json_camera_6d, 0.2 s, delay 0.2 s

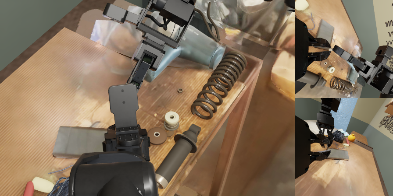R -59 26 1003, -46 89 4, -9 -10 99, 26. L -51 68 999, -10 -18 98, 99 -11 8, 14. Camera 885, 0 -63 -78
{"right": {"position": [-0.059, 0.026, 1.003], "rotation": [-0.885, -0.447, -0.128, -0.094, -0.096, 0.991], "gripper": 0.026}, "left": {"position": [-0.051, 0.068, 0.999], "rotation": [-0.088, -0.978, -0.190, 0.991, -0.105, 0.082], "gripper": 0.014}}

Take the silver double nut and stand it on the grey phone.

{"right": {"position": [-0.058, 0.035, 1.003], "rotation": [-0.887, -0.444, -0.127, -0.094, -0.095, 0.991], "gripper": 0.024}, "left": {"position": [-0.051, 0.068, 0.999], "rotation": [-0.088, -0.978, -0.191, 0.991, -0.105, 0.082], "gripper": 0.000}}
